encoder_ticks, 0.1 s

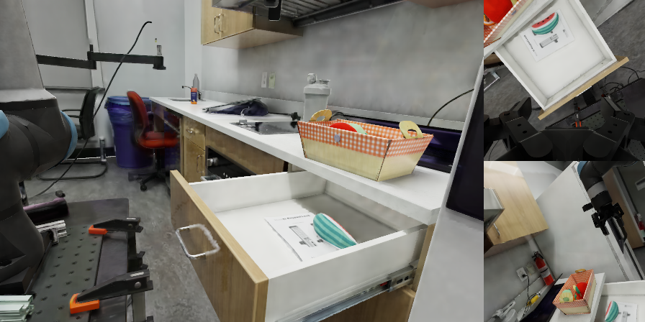R joints -199 -96 86 -79 -89 12, 456 -9 514, -1 2 -100, -52 -85 -1, 85. Camera 223 -466 388, 37 89 -27, 93 -37 5
-214,952,3025,1153,1035,2190,85

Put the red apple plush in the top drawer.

-155,1138,2900,1110,1038,2138,85
